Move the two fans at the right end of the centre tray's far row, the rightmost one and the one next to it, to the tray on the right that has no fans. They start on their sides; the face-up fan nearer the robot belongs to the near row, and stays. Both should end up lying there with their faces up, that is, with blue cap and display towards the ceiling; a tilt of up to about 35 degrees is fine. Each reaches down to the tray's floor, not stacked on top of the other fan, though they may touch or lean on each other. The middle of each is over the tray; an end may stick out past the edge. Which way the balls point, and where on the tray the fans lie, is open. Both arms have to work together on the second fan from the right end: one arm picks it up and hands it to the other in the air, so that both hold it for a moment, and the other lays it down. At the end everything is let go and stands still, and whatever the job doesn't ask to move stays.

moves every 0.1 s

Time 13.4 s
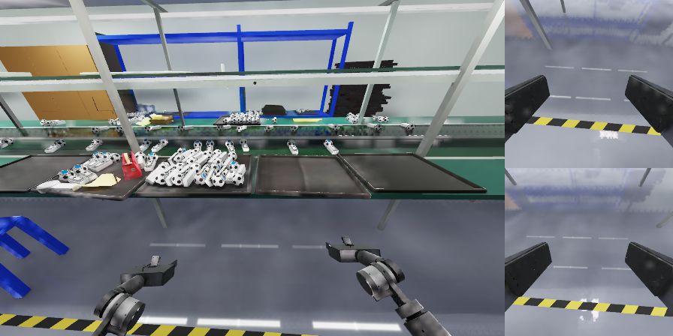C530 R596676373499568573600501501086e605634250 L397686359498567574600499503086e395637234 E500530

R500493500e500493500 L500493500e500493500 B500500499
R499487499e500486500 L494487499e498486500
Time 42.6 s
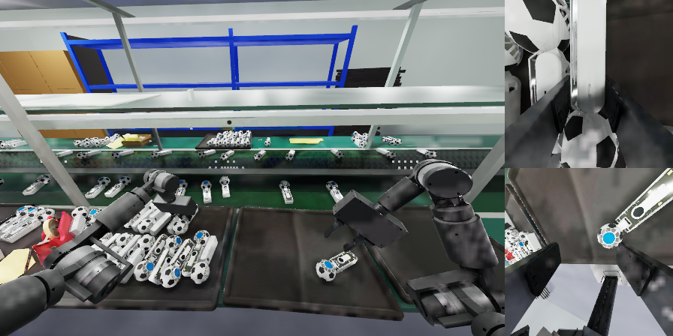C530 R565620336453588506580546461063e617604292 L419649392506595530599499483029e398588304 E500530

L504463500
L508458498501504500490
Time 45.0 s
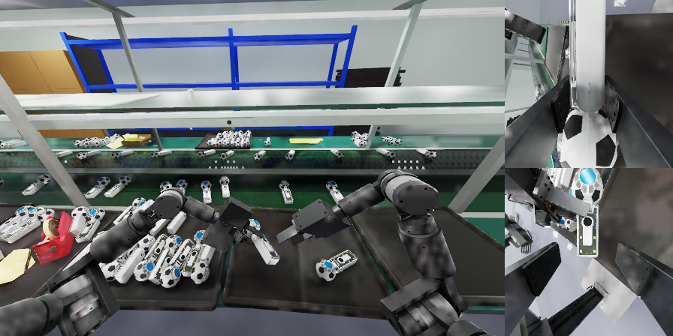C530 R523610330430571506568564536063e599609292 L505623341579561500442575468029e397601298 E500530

R497499500 L503498498
hold
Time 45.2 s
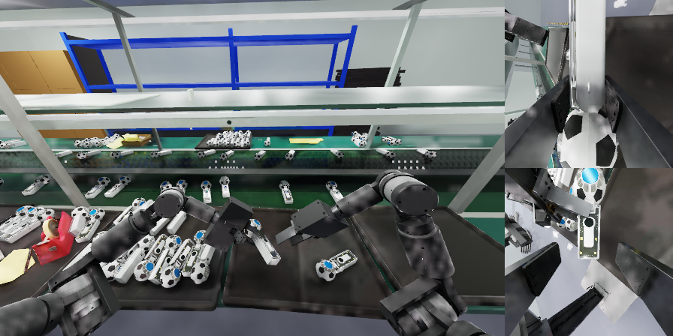C530 R523610330430571506568564537063e599609292 L505623340580560500443576468029e398601298 E500530

hold
hold
R497504499
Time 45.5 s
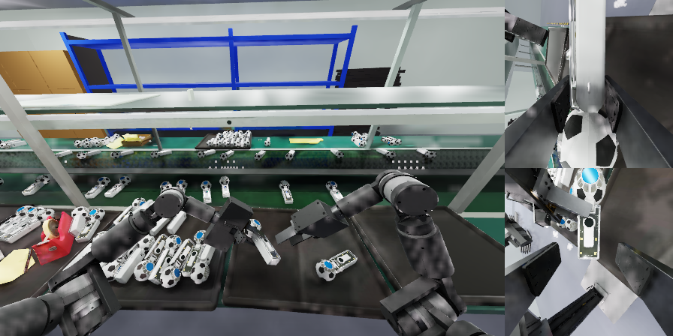C530 R522610330430571506568564536063e599609292 L505623340580560500443576468029e398601298 E500530

R493509498
R485517496
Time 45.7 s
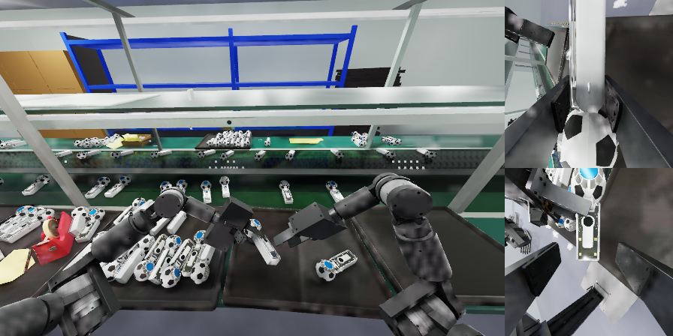C530 R520613329430571506568564536063e598611290 L505623340580560500443576468029e398601298 E500530

R479523495499499501500
R480522496
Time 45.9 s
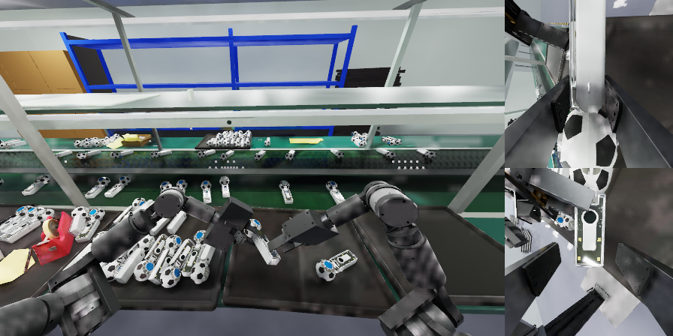C530 R516617328430571505567564537063e596613288 L505623340580560500443576468029e398601298 E500530

R482519499
R487513500e502502497
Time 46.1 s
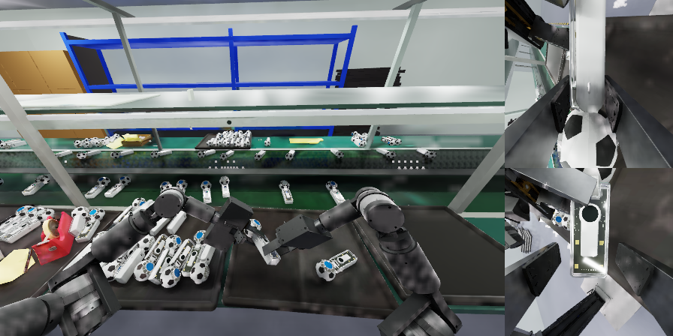C530 R512621328429571505567564537063e595615287 L505623340580560500443576468029e398601298 E500530

R492508500e506499500
R497503500500500499460
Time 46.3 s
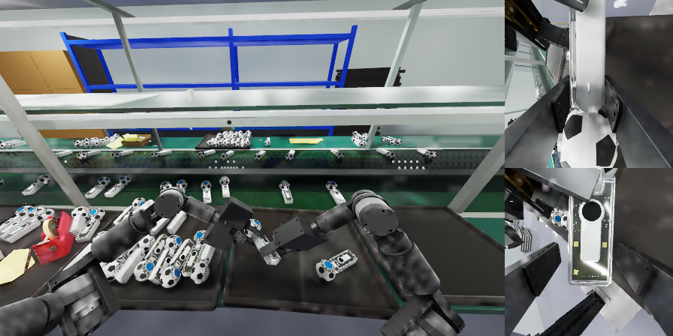C530 R511623328430571505567564537053e596615287 L505623340580560499443576469029e398601298 E500530

R499500500500500499460
R501500500500500500460
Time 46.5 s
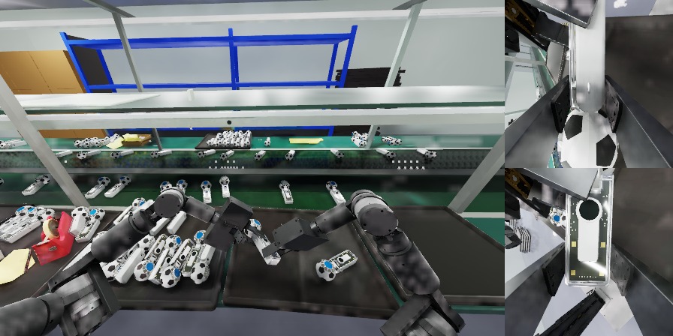C530 R511623328430571505568564536042e596614287 L505623340580560500443576469029e398601298 E500530

R500500500500500500460
R500500500500500500460
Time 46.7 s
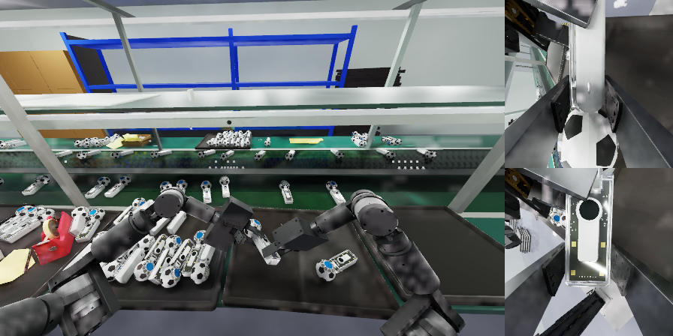C530 R511623328430571505568564536042e596614287 L505623340580560500443576469029e398601298 E500530

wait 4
L500500500500500500515
L500500500500500500515
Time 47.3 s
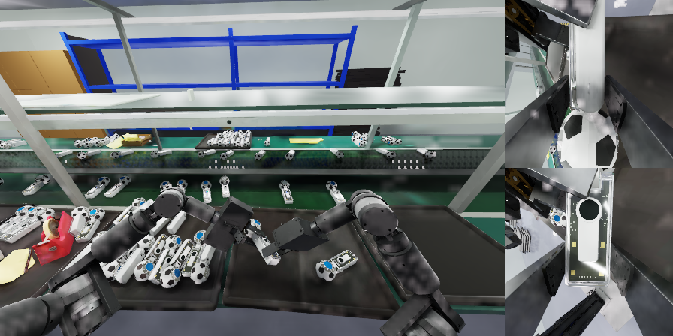C530 R511623328430571505568564536042e596614287 L505623340580560500443576469039e398601298 E500530

L500499500500500500510
hold
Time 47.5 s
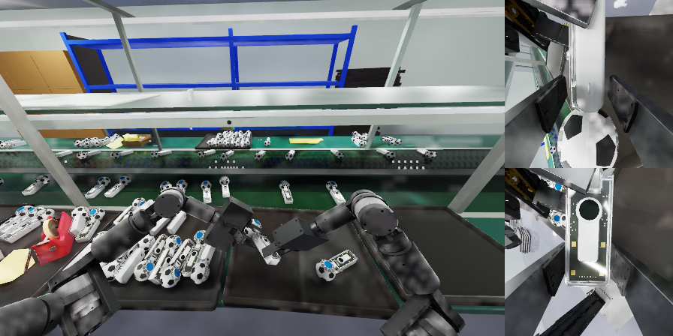C530 R511623328430571505568564536042e596614287 L505623340580560500443576469045e398601298 E500530

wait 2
L496497500
L492494500
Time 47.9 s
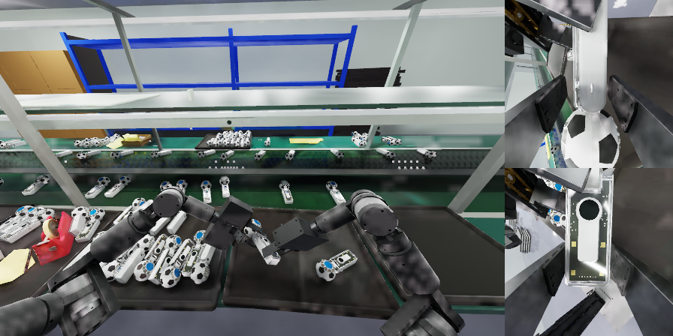C530 R511623328430571505568564536042e596614287 L505621340580560500443576469044e397601298 E500530

R501500502501501499490 L483487501
R502501503502501498490 L475481501
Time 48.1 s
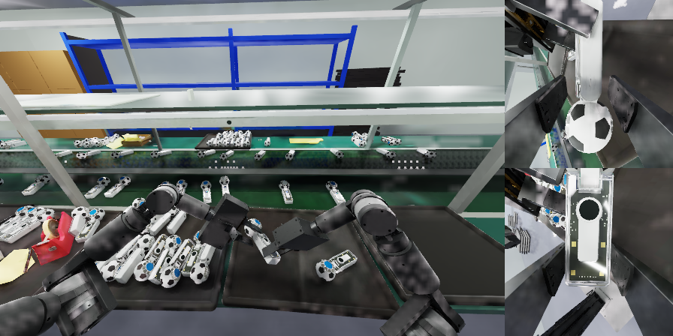C530 R511623329431572506568563536042e596614287 L500618340580560499443576469044e394600298 E500530

R508510512505505491490 L468481501
R514517521509508485490e506490508 L464483500
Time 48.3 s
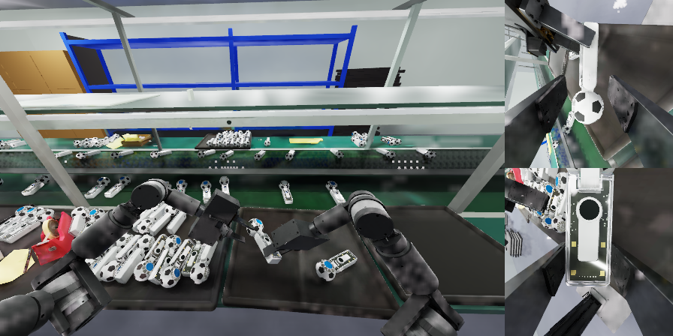C530 R513626331437577512575556536042e596613288 L493614340580560499443576469044e389599298 E500530

R519521528513510480490e504487510 L464486500
R523525533514512476490 L465489501
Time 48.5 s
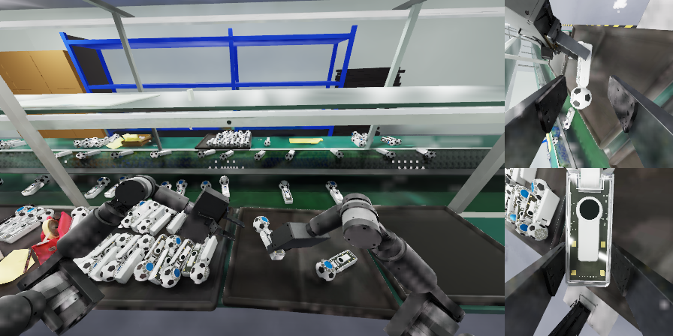C530 R518631338452584525586539534042e597611290 L486612340580560499443576468044e384598297 E500530

R523526534515512475490 L474493501
R523525533515512476490 L483496500
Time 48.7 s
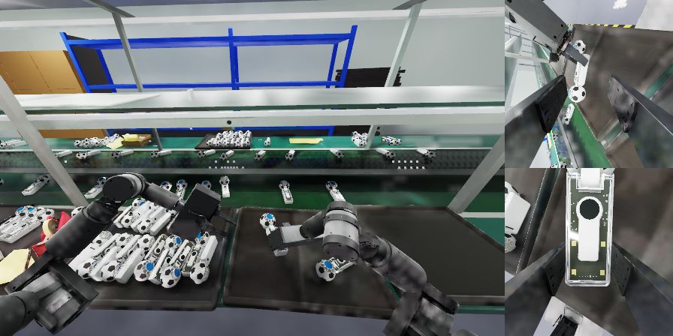C530 R523637345470588538594519529042e595609291 L481610341580560500444576468044e381598296 E500530

R521526530511509481490 L492498500
R518527527508507486490 L498499500
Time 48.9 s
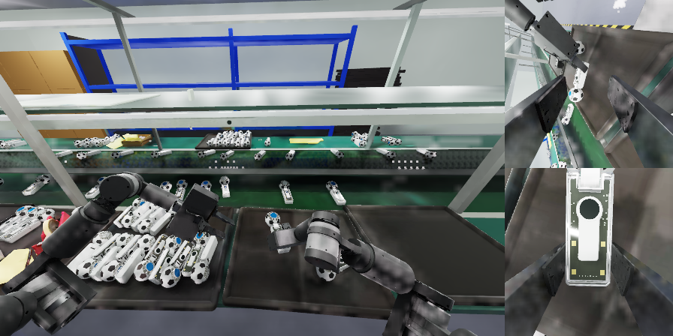C530 R527643352485588546597505524042e593608292 L480610340580560500443576468044e380597296 E500530

R513526521505504493490
R510526515
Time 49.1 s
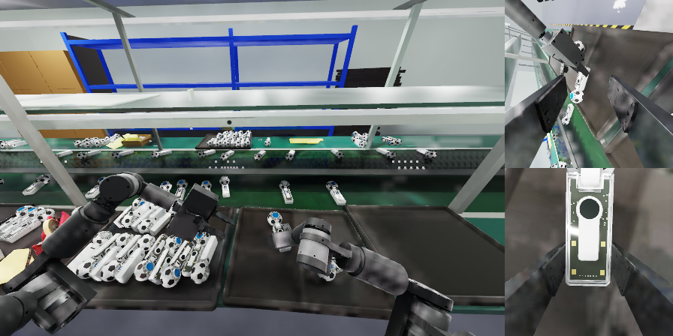C530 R529648356489587549598501522042e593609291 L480610340580560500443576468044e380597296 E500530

R507521509
R503515503
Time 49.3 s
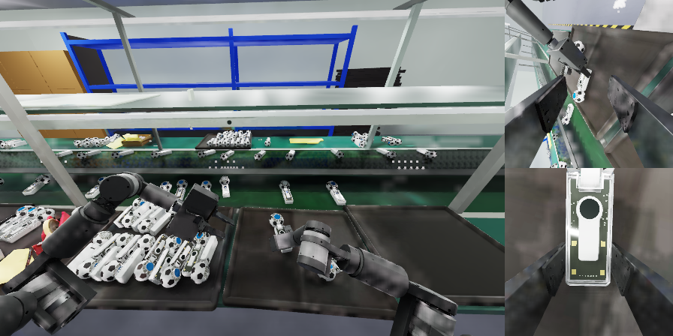C530 R531653357489587549598500521042e595610290 L480610340580560500443576468044e380597296 E500530

R500509501
R500506500
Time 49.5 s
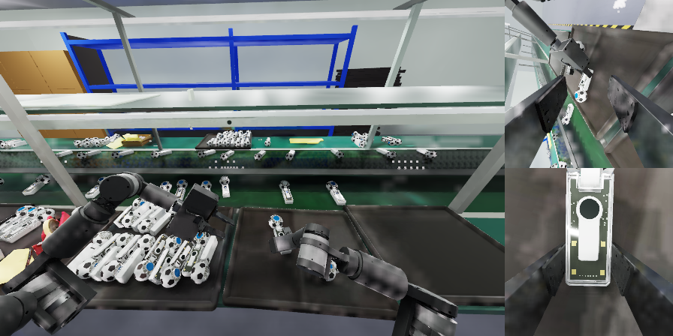C530 R530654357489587549598501522042e595611289 L480610340580560500443576468044e380597296 E500530

R500502500
hold
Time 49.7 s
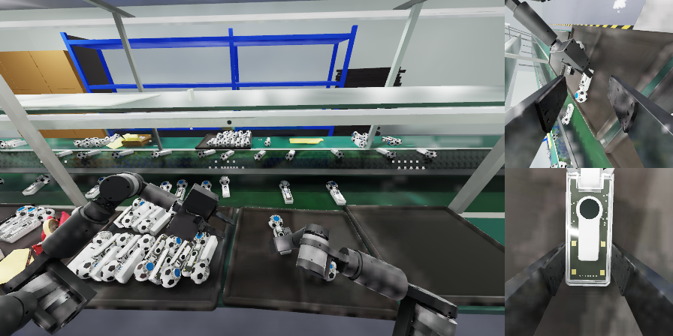C530 R530655357489587549598501522042e595611289 L480610340580560500443576468044e380597296 E500530

hold
hold
R500500500500500500522
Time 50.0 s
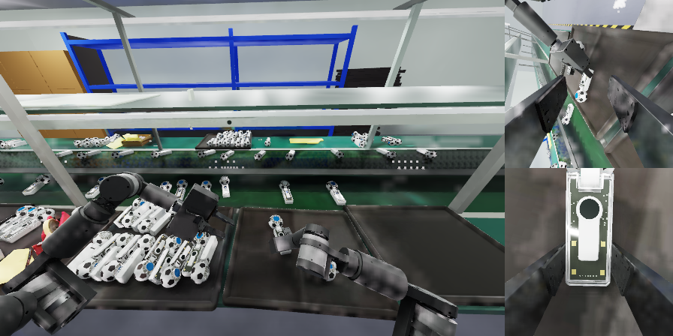C530 R530654357489587549598501522045e595611289 L480610340580560500443576468044e380597296 E500530

R500500500500500500522
R500500500500500500515
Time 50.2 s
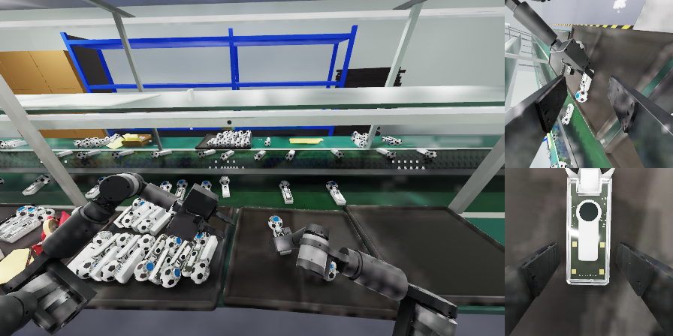C530 R530654357488587549598501522064e595611289 L480610340580560500443576468044e380597296 E500530

hold
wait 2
R500495499
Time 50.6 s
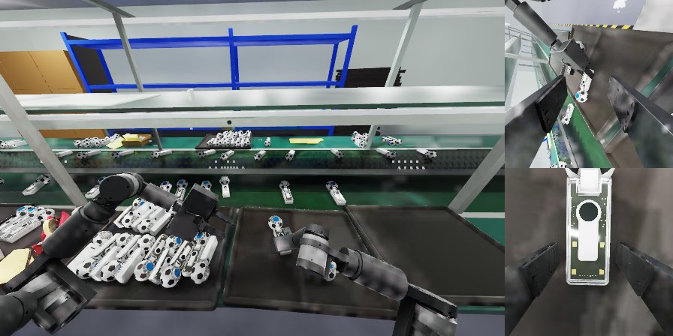C530 R530654357489587549598501522064e595611289 L480610340580560500443576468044e380597296 E500530

R500489498
R501474495
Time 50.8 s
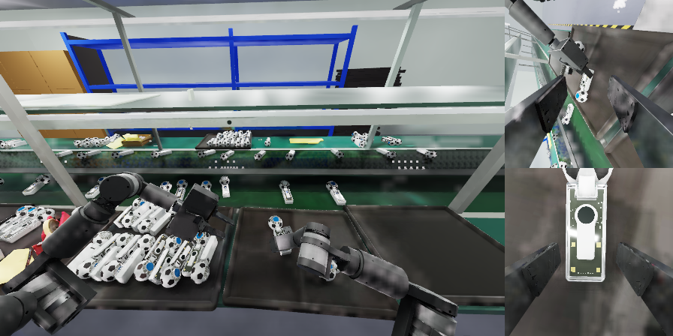C530 R531651357489587549598500521064e595610290 L480610340580560500443576468044e380597296 E500530

R502461493
R504456494
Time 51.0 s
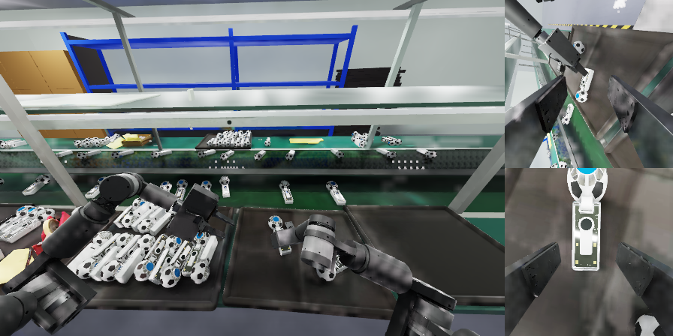C530 R532643355489587549598500522064e594607292 L480610340580560500443576468044e380597296 E500530

R506455495
R506467498
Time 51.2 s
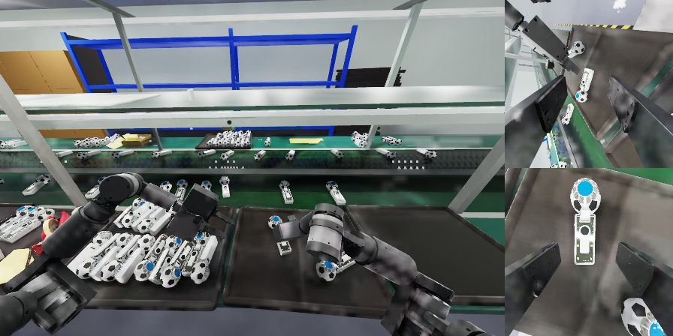C530 R533634354489586549598500522064e594604295 L480610340580560500443576468044e380597296 E500530

R505479500
R503490500e495499500
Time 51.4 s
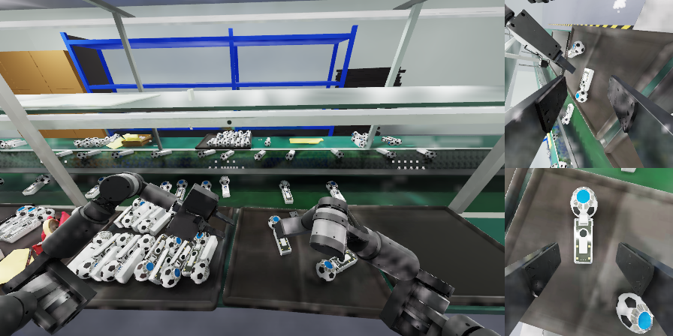C530 R534630354489587549598500521064e594602296 L480610340580560500443576468044e380597296 E500530

R501497500e495502498
hold
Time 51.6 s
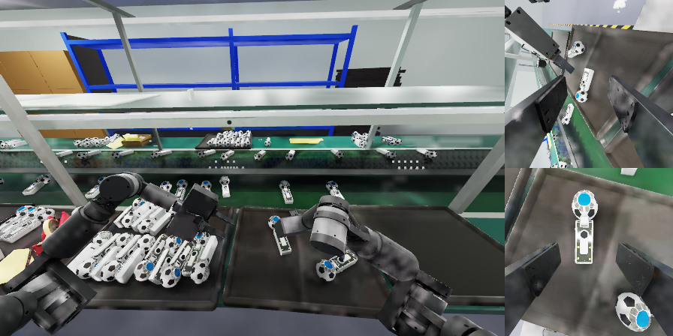C530 R534630354489586549598501522064e593603295 L480610340580560500443576468044e380597296 E500530

hold
hold
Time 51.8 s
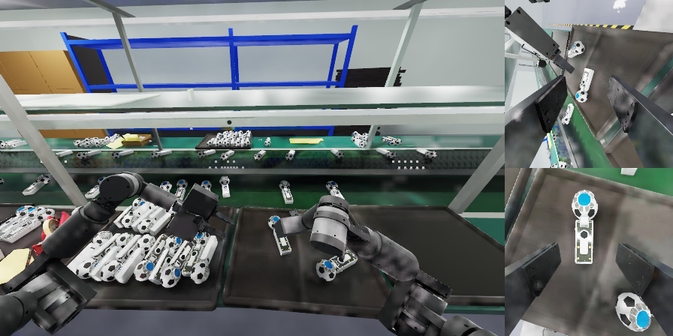C530 R534630354489586549598501522064e593603295 L480610340580560500443576468044e380597296 E500530

hold
hold
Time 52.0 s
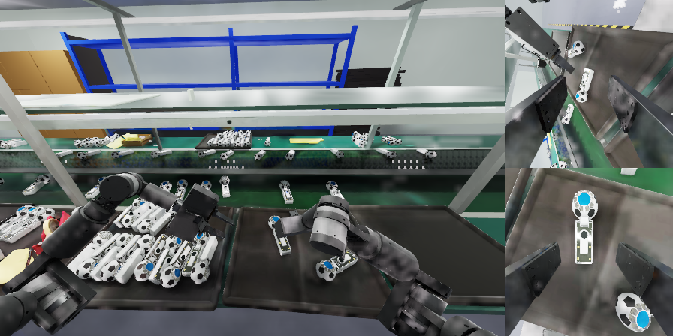C530 R534630354489586549598501522064e593603295 L480610340580560500443576468044e380597296 E500530

hold
hold
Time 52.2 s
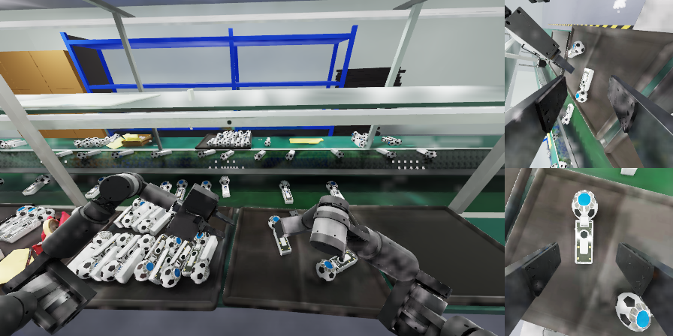C530 R534630354489586549598501522064e593603295 L480610340580560500443576468044e380597296 E500530

hold
hold
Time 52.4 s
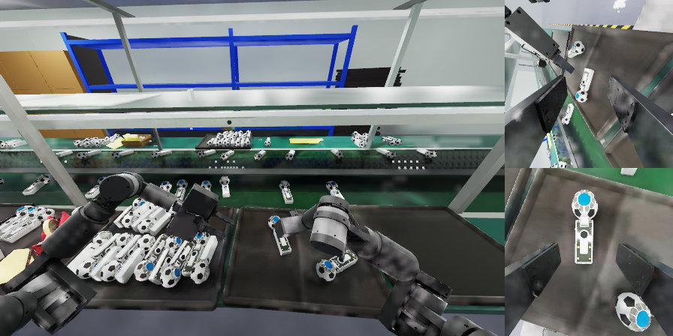C530 R534630354489586549598501522064e593603295 L480610340580560500443576468044e380597296 E500530

hold
hold
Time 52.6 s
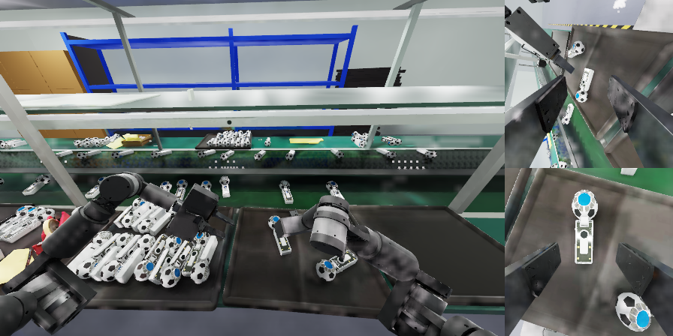C530 R534630354489586549598501522064e593603295 L480610340580560500443576468044e380597296 E500530

hold
hold
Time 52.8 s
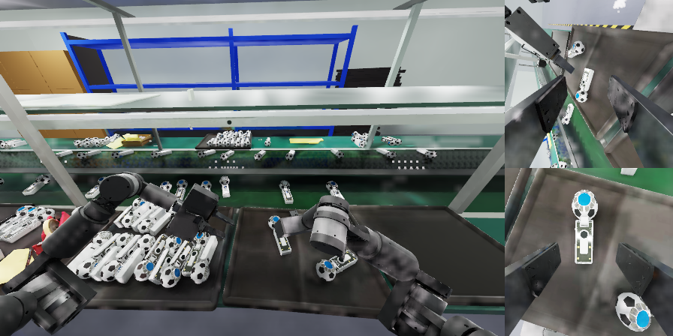C530 R534630354489586549598501522064e593603295 L480610340580560500443576468044e380597296 E500530

done
